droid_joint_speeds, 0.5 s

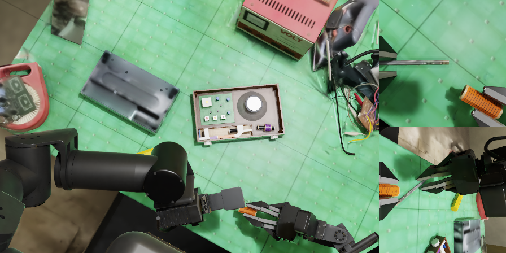R joints -34 -51 95 -74 -33 -34 42, 232 -122 59, -18 88 -44, 98 16 -9, 18. L joints -16 23 -65 -106 77 73 56, 186 4 21, 11 -14 -98, -78 -63 0, 18. Camera 202 35 1059, 14 8 -99, 48 -88 0

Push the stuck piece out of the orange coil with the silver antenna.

[0.25, 0.65, -0.27, 1.21, -0.42, -0.84, 0.83, 1.00, -0.07, 0.04, -0.09, 0.00, 0.07, -0.09, 0.01, 1.00]
